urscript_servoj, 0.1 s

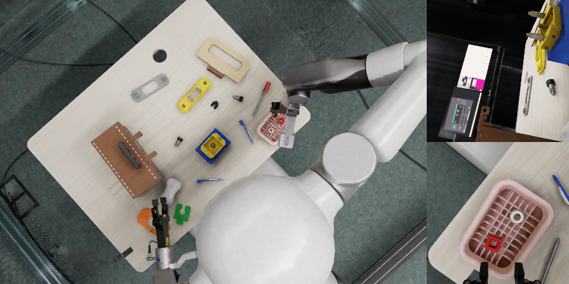R joints 79 85 -130 -121 -19 2 46, 161 -303 81, -11 14 -98, 78 63 1, 29. L joints 37 33 20 -80 75 -20 55, 214 177 107, 81 -59 1, -13 -20 -97, 60. Camera 182 -22 1421, 5 -4 -100, -67 -74 0
servoj([1.3725, 1.4840, -2.2641, -2.1102, -0.3251, 0.0293, 0.8053]) # right
rq_move(149) # right
servoj([0.6388, 0.5702, 0.3531, -1.3926, 1.3111, -0.3443, 0.9587]) # left
rq_move(34) # left

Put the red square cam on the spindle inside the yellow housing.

servoj([1.3690, 1.4998, -2.2703, -2.0966, -0.3499, -0.0058, 0.7965]) # right
rq_move(153) # right
rq_move(30) # left
